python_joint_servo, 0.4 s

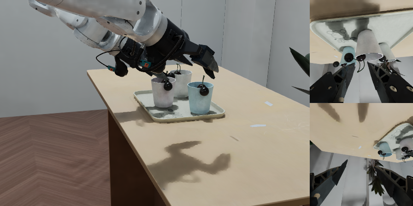R joints -14 -18 -5 -95 -97 -16 3, 575 -289 183, 77 29 -57, -36 93 -1, 76. L joints 29 -74 1 -83 86 -6 -67, 562 -23 112, 80 1 -59, 5 100 8, 33. Camera 226 -1165 387, 25 92 -30, 97 -26 0
right.servo_j([-0.246, -0.308, -0.094, -1.663, -1.687, -0.272, 0.055])
right.gripper.move(0.076)
left.servo_j([0.498, -1.292, 0.022, -1.453, 1.501, -0.107, -1.175])
left.gripper.move(0.033)

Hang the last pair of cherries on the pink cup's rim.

left.servo_j([0.488, -1.227, 0.008, -1.703, 1.468, -0.105, -1.363])
left.gripper.move(0.034)
